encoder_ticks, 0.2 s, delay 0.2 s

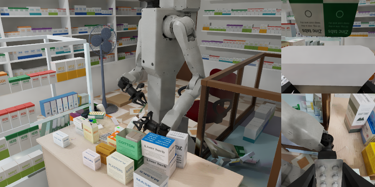R joints -6 -8 43 99 22 -16 76, 310 214 249, -34 77 -54, 91 41 1, 40. L joints -20 10 5 -74 25 -38 80, 336 164 110, 44 -88 17, -90 -44 0, 69. Torso joints -144. Base. Head 0 66. Camera 1055 1336 813, -51 -79 -34, -84 54 0
1984,1952,2542,3169,2303,1869,2911,40,1817,2156,2108,1209,2337,1619,2961,69,-144,0,0,2048,2048,2801

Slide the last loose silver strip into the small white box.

1984,1936,2526,3123,2291,1924,2903,35,1817,2156,2108,1209,2337,1619,2961,66,-144,0,0,2048,2048,2801
